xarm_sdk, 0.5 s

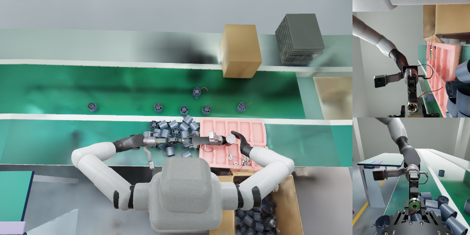R 290 -20 175, -1 100 1, 100 1 0, 22. L 288 19 175, 1 -100 -1, 0 1 -100, 34. Camera 32 29 1347, 32 0 -95, 0 -100 -1
right.set_servo_cartesian([289.5, -19.8, 175.0, 0.7, -89.7, -90.1])
right.set_gripper_position(271)
left.set_servo_cartesian([288.4, 18.8, 175.5, -90.4, 0.3, -179.7])
left.set_gripper_position(412)

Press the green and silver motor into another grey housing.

right.set_servo_cartesian([289.4, -19.7, 174.8, -12.0, -89.7, -77.4])
right.set_gripper_position(0)
left.set_servo_cartesian([288.3, 6.6, 176.2, -90.2, 0.4, -179.7])
left.set_gripper_position(429)
